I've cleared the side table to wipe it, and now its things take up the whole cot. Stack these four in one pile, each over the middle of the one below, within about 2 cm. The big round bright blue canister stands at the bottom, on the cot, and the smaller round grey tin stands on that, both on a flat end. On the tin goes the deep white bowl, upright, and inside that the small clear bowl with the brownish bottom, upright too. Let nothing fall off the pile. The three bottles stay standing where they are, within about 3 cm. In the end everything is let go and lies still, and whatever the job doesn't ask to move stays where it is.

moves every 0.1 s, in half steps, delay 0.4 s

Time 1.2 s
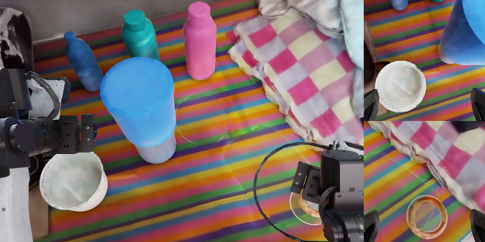C561 R567679306525576560593499463098 L433641322501586551600501497098

R513534487522534492500
R513526490521530494500
R514514496519526495500
R511510496517522496500
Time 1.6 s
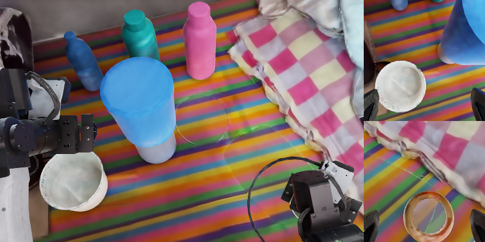C561 R565691302536570562587499451098 L433641322501586551600501497098

R508508496514518496500
R507508498514516496500
R507508498513514497500
R507508498511512496500
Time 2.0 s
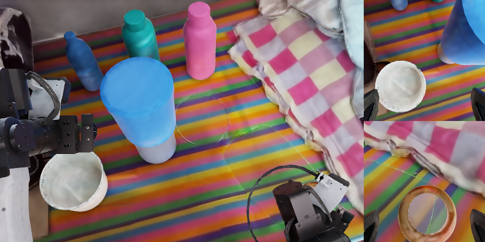C561 R566697300545565562581500441098 L433641322501586551600501497098

R504508498511512496500
R503506500511510496500
R504500501510508498500
R506494502510508498500
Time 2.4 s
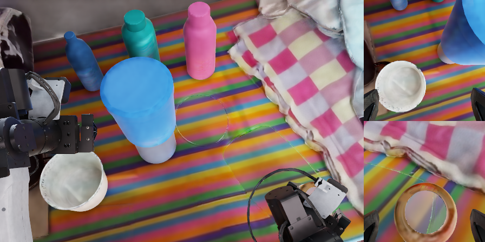C561 R566700299549562561577502437098 L433641322501586551600501497098

R505492504507506498500
R502492504505504497500
R502492504505502497500
R502492504505502497500
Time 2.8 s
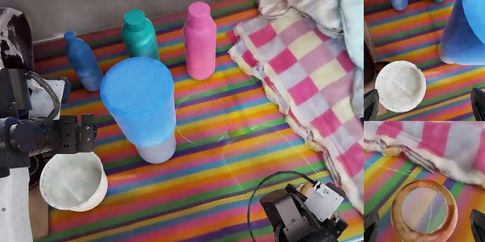C561 R566702299551561561576502435098 L433641322501586551600501497098

R502492504
R502496501
hold
hold
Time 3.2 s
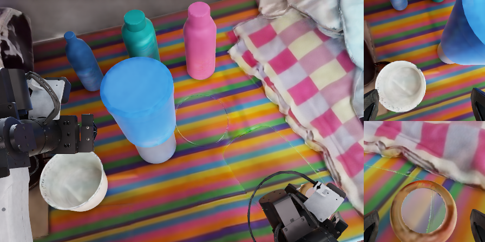C561 R566701299552560561575502434098 L433641322501586551600501497098

hold
hold
R508510512
R520520522
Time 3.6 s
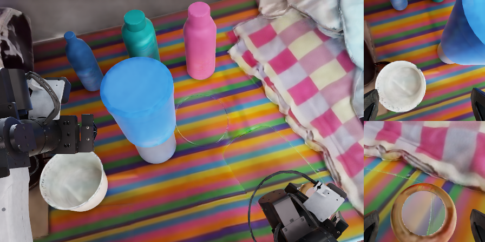C561 R566701299553558562575503433098 L433641322501586551600501497098

R524536515491498498500
R517546504485494496500
R506546499485492496500
R501542496487492497500
R502538494490494499500
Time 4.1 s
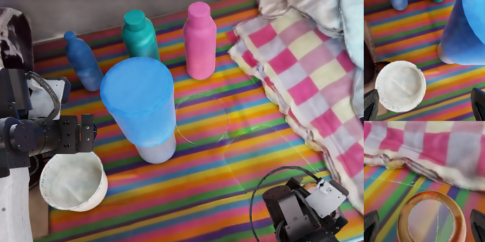C561 R568702303554555564572509431098 L433641322501586551600501497098

R502538494492496501500
R501536490489496504500
R497536487486494504500
R495532488488494508495
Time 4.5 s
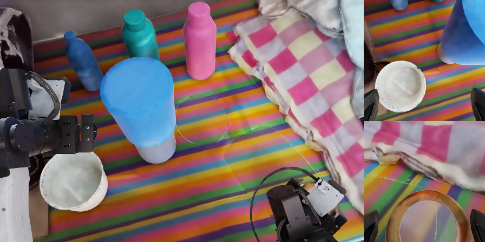C561 R569706304554555563574505433098 L433641322501586551600501497098

R495518493492496506495
R497510497496498505492
R497510497496498505495
R497510497496498505495
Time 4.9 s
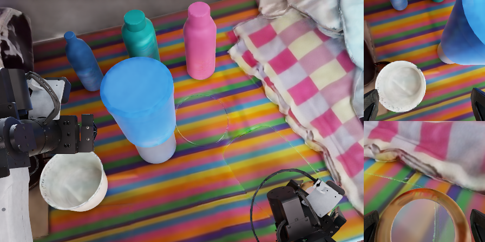C561 R570709304555555563574503433098 L433641322501586551600501497098

R497490497496498505506
R497470497496498505500
R487442503492498509500
R480416515493498512500
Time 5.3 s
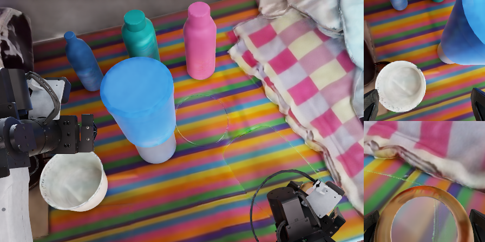C561 R570710303554556563574503433096 L433641322501586551600501497098

R464420530495500522500
R455440535491504529500
R450466531483504533500
R447478529479504535500
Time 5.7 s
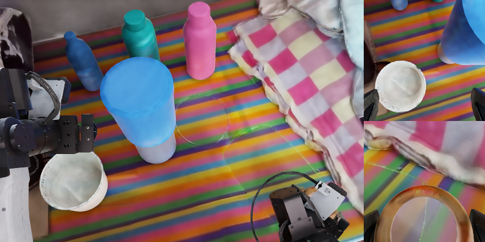C561 R570707300552564557575497434097 L433641322501586551600501497098

R446480528479504537500
R444480526479504537500
R443482528479504537500
R441484527476504538500
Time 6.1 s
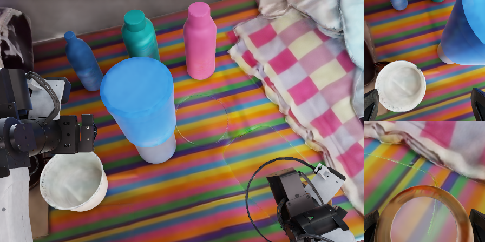C561 R564701302543577546575497434097 L433641322501586551600501497098

R441486524475504536500 L523514491503500490500
R440484525475502536500 L547528484507500482500
R445484525479502532500 L570536475510500472500
R452484523484502528500 L581532469513498466500
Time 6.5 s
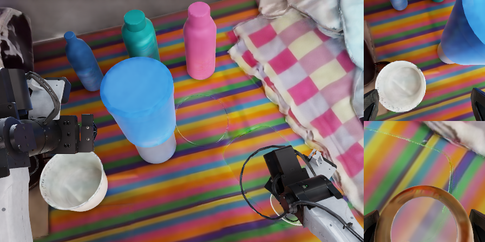C561 R556701303529591530574498433097 L433641322501586551600501497098

R456486521484500526500 L584532468511498462500
R469486518490500518500 L562522476507498470500
R469486521492500516500 L560526477506496468495
R469484518490500518500 L568530478507496467495
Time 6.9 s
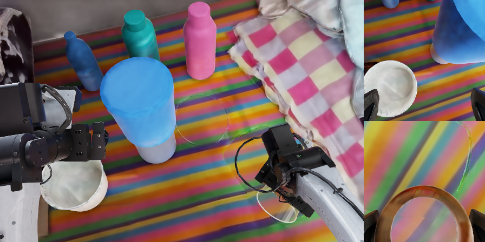C561 R548700304513598512573499432097 L439647320507584553600495495098

R466486522486500520500 L580538470507498464493
R473486519492498516500 L560524475504496470495
R471488520492496516500 L557526475503494469492
R467486517487496518500 L563530477504494467492
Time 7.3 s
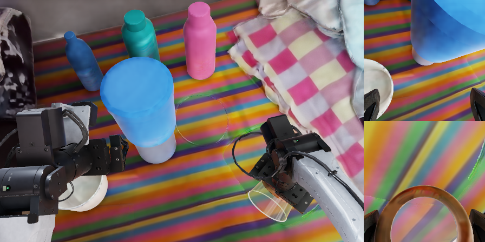C561 R542700305501600501572500431097 L451653316520578559598480494094

R463488519485496521500 L572540469504496464492
R472490518492496516500 L546528476501494474492
R471488520492496516500 L542530478501490474492
R467488517487496518500 L549532481505490473492
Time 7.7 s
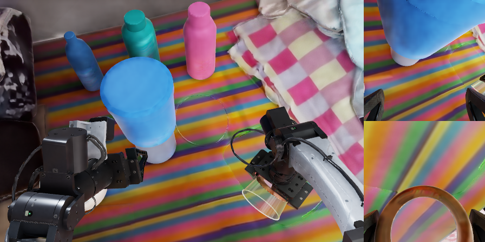C561 R539700305493599492571499430097 L460657313530572562594468492085

R462490520485496521500 L560544475503492469492
R472490518492496516500 L534530484501488477492
R472490518492496516500 L533530486499486476492
R469488516489496519500 L544532485503488474492
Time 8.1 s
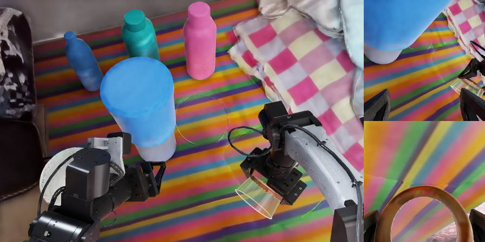C561 R535700306485597483571499430097 L471662309542564564588455487073

R465492517485496521500 L556544476503490471492
R472492515490496518500 L533536486499486479492
R467490517490496518500 L529534490501484477492
R465488517488496521500 L539532491505484473492
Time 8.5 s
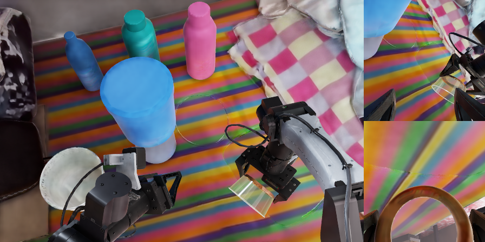C561 R531700307476593473571498430097 L481667306551554567581443484061

R462492518485498524500 L548542483505488473492
R456494515480498527500 L548552483502486473492
R453494516481498529500 L543552486501484477492
R457494517487496525500 L525546492500484484495
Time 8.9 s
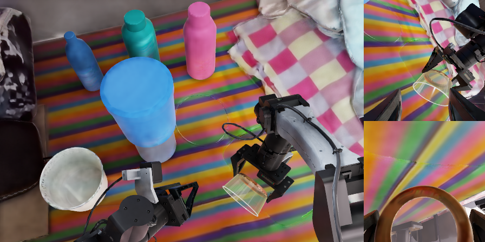C561 R527700307468588464571497430097 L491672302559544568572433481049

R467498514493496520500 L517538496500486487500
R473502514497496516500 L514530499500488487500
R477506512497496513500 L517530496501490490500
R481506510498496509500 L509526495499492494500
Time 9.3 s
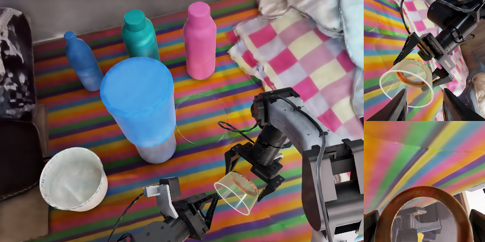C561 R521700308458578453571495429097 L502678297566530569559423478038

R487500510501496506500 L505522497501492496500
R489496509503496505500 L504514498501494493500
R491494511505496504500 L505516497501494496500
R492496509505496504500 L505518497500496497500
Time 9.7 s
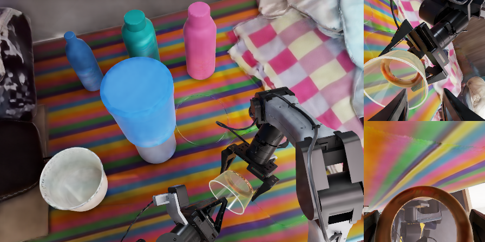C561 R518702308453572449571497429097 L507683296566525571554419478037

R492496509504494501500 L507516495501496496500
R495498506 L507516495499496494500
R497498503 L501514496
L496510499
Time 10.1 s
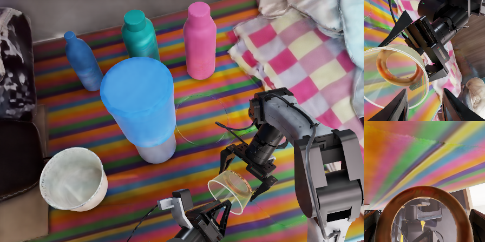C561 R518702309451571449570497429097 L509685296565522572552417478037

L494504501
L496502499
L496504499
L496502499
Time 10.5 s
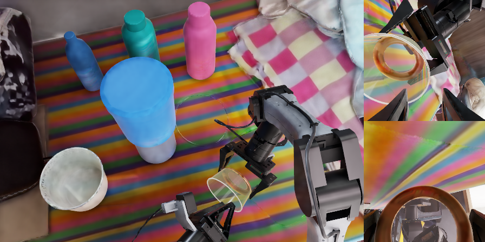C561 R517701310451571450571499430097 L511686295566520573550416478037

hold
hold
hold
hold
